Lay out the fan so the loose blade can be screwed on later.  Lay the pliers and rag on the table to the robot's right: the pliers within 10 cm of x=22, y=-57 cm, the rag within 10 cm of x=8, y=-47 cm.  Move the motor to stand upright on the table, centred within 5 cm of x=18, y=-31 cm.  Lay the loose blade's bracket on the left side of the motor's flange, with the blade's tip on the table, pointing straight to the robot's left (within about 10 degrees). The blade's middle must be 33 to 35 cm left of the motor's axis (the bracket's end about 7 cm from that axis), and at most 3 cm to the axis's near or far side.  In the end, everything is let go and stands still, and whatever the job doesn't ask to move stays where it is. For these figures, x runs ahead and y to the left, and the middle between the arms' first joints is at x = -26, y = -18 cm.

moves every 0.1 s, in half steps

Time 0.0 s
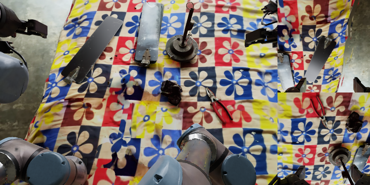C563 R599618354497589545400497500087 L420613356503587549400501505087

R502514498498498500492
R501526496496496499492
R502564489489490498492
R505594483483486495490
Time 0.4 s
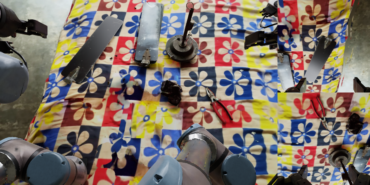C563 R599621353497590543400497499080 L420613356503587549400501505087

R506640475477478494500
R509674468470472493500
R510700464466468491500
R510718462464466490500
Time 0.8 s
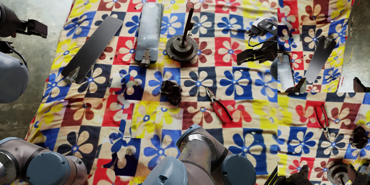C563 R601640350496595532401499488077 L420613356503587549400501505087

R510726460462464490500
R510730460462464488500
R508730460462464490500
R508730462462466490500
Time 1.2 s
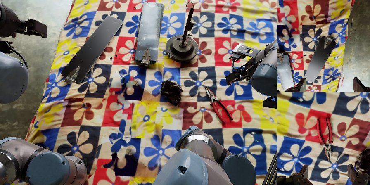C563 R602668345497599516403501474077 L420613356503587549400501505087

R507712467466470491500
R505694469470472493500
R502652475479480493500
R501618482485484494500
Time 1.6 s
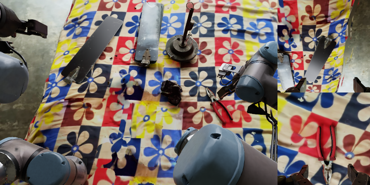C563 R603691342499600504407500463077 L420613356503587549400501505087

R500576488489490498500
R501546494494494499500
R499524496
R500512498
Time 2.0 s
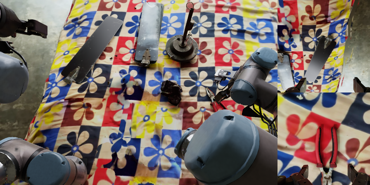C563 R603698341499600500408500460077 L420613356503587549400501505087

R500506498
hold
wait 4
R500508502
R498518502
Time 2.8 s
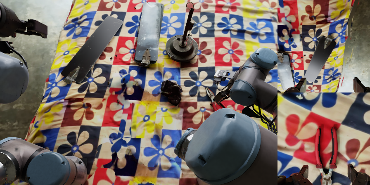C563 R603699341499600500409499460077 L420613356503587549400501505087

R499538504
R499558504
R499574504
R498586502
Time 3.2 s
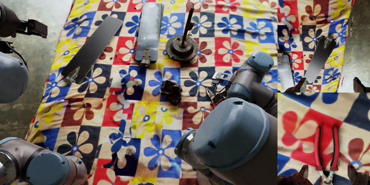C563 R603705341499600500409499460077 L420613356503587549400501505087

R498582502
R500572500
R500554500
R500540500
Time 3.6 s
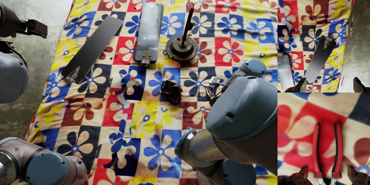C563 R603714341499600500409499460077 L420613356503587549400501505087

R500524500
R500514500
R500508500
hold
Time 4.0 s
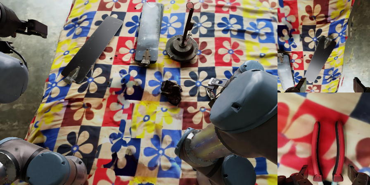C563 R603716341499600500409499460077 L420613356503587549400501505087

hold
hold
hold
hold
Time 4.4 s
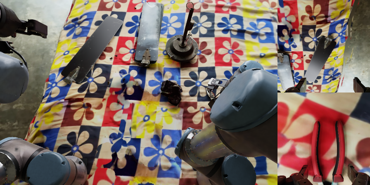C563 R603717341499600500408499460077 L420613356503587549400501505087

R500498500500500500460
R500498500500500500460
R500498500500500500460
hold
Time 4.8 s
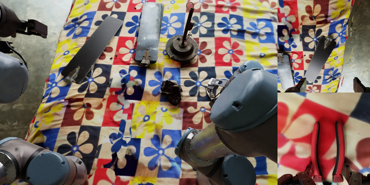C563 R603717341499600500408499460060 L420613356503587549400501505087

R500496500500500500460
R500496502500500500460
R500490502502500500460
R502484502502500498460
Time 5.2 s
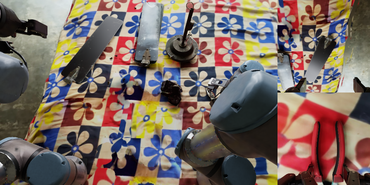C563 R603716341499600500408499460057 L420613356503587549400501505087

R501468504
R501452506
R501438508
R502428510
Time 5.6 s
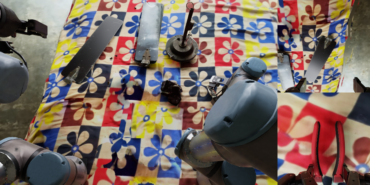C563 R603711342500600500408500460057 L420613356503587549400501505087

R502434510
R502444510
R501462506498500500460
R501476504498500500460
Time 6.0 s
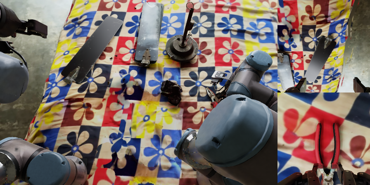C563 R603704343500600500408500460037 L420613356503587549400501505087

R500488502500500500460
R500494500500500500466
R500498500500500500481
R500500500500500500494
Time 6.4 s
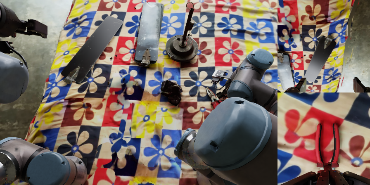C563 R603703343500600500408500460000 L420613356503587549400501505087

hold
hold
R500504500500500500540
R500504500500500500540
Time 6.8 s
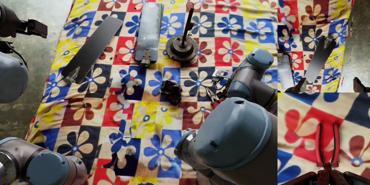C563 R603703343500600500408500460000 L420613356503587549400501505087

R500508498500500500540
R499512496500500500540
R499516494500500502540
R501518494500500502540
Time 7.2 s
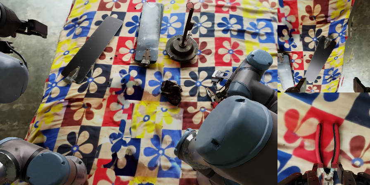C563 R603704343500600500408500460040 L420613356503587549400501505087

R501522492500500500540
R501522492500500500540
R501526492500500500529
R501526492500500500515
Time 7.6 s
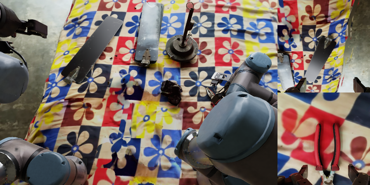C563 R603706342500600500408500460079 L420613356503587549400501505087

R501532492
R501536494
R501544494
R501548496
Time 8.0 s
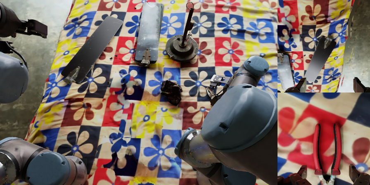C563 R603711342500600501408500460082 L420613356503587549400501505087

R502546498
R500544498
R500534498
R500526498
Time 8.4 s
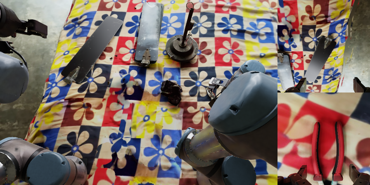C563 R603716341500600501408500460082 L420613356503587549400501505087

R500516498
R500510498
R500506500
hold
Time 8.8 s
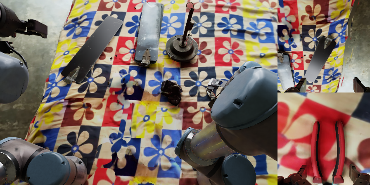C563 R603717341500600501408500460082 L420613356503587549400501505087

hold
hold
hold
hold
R500500498500500500460
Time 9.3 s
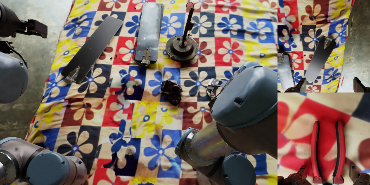C563 R603718341500600500408500460082 L420613356503587549400501505087

R500498498500500500460
R500498500500500500460
hold
R500498500500500500460
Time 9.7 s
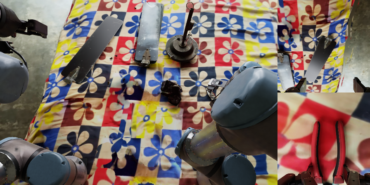C563 R603717341500600500408500460057 L420613356503587549400501505087

R500500500500500500460
R500500500500500500460
R500500500500500500460
hold
R500498500
R500496500
R500490500
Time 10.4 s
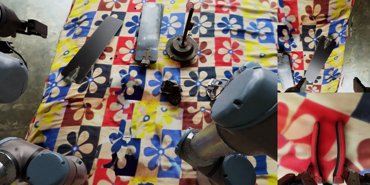C563 R603717341500600500408500460057 L420613356503587549400501505087

R500484500
R501466504
R503450506
R504436510
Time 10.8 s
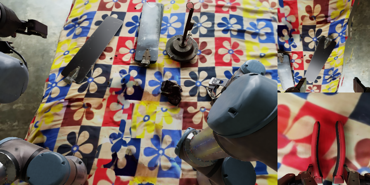C563 R603714341500600500408500460057 L420613356503587549400501505087

R502426512
R502432512
R500442512
R500460510
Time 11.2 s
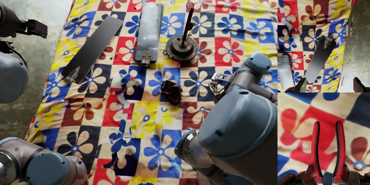C563 R603706342500600500408500460057 L420613356503587549400501505087

R501474508
R501484506
R501492504
R500494502
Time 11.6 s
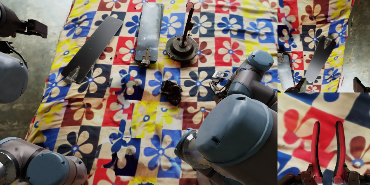C563 R603704343500600500408500460057 L420613356503587549400501505087

hold
hold
hold
hold
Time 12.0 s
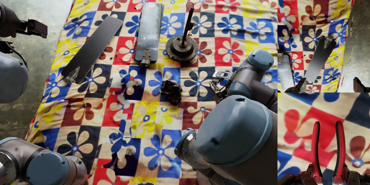C563 R603703343500600500408500460057 L420613356503587549400501505087

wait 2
R502496512
R504490526
R508486560
R513482591
R517496631
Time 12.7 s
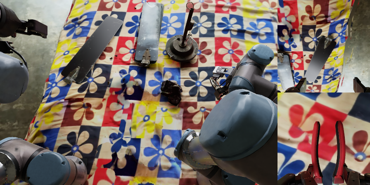C563 R604702349500600501408500460057 L420613356503587549400501505087

R522512661
R520542661
R521568655
R515584619
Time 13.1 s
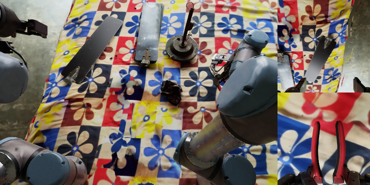C563 R607705368500600500408500460057 L420613356503587549400501505087

R510590588
R507576554
R503558530
R501538516
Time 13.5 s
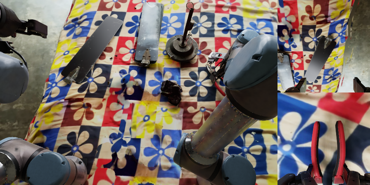C563 R608714376500600500408500460057 L420613356503587549400501505087

R499522508
R501512504
R500506502
R500504500
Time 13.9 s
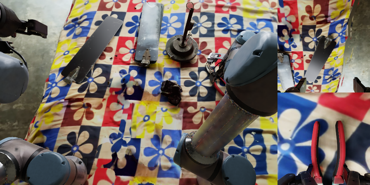C563 R608716377500600500408500460057 L420613356503587549400501505087

hold
hold
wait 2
R500500500500500500531
R500500500500500500531
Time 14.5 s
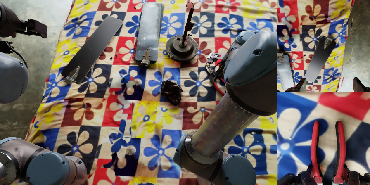C563 R608716377500600500408500460057 L420613356503587549400501505087

R500498500500500500531
R500498500500500500530
R500486498500500500524
R498472498500500500509
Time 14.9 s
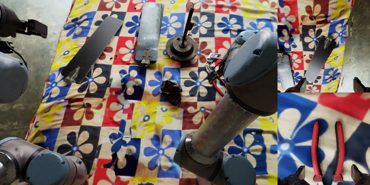C563 R608716377500600500408500460087 L420613356503587549400501505087

R483444497
R471418495
R436398490500502500500
R404386483
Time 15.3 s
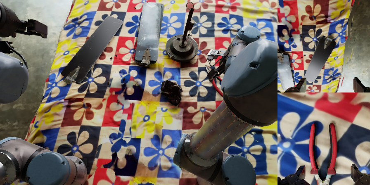C563 R604708376500600500408500460087 L420613356503587549400501505087

R364394475
R333406468500504500500
R310430464
R295448460500506500500
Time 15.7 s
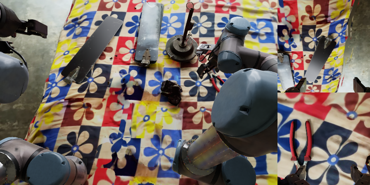C563 R586696373500600500408500461087 L420613356503587549400501505087

R288474457
R286494455
R305512458
R324524463500504500500
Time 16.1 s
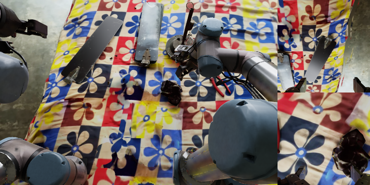C563 R561694368500600500407500463087 L420613356503587549400501505087

R366530471
R399532478
R437526486
R462518492
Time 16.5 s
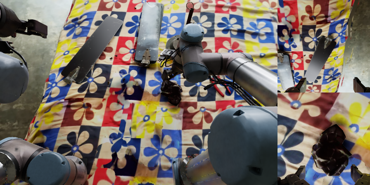C563 R547698365500600500407500464087 L420613356503587549400501505087

R481510495
R489506498
R496502499
hold
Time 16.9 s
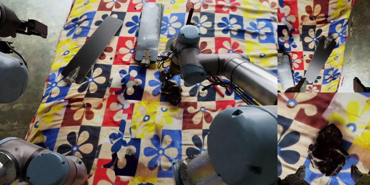C563 R545699365500600500407500464087 L420613356503587549400501505087

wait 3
R500508500
R500518500
R500540500
R498558500
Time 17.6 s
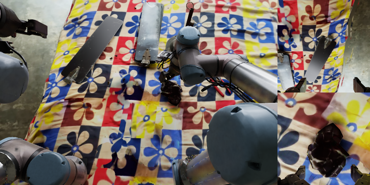C563 R545701365500600500407500464087 L420613356503587549400501505087

R498574500500498500500
R498586500
R498580500
R500572500
